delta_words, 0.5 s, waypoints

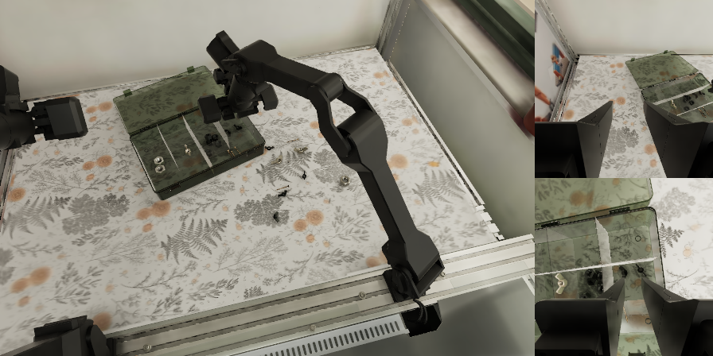R -87 644 597, -25 93 27, 91 13 39, 19. L -392 434 392, -16 67 73, 98 1 21, 35. Camera 716, 0 84 54, 100 0 0

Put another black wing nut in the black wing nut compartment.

R right 43 up 44 near 35 tipnear 5 cw 6 tipright 3 open 1 L right 0 tipaway 0 close 1
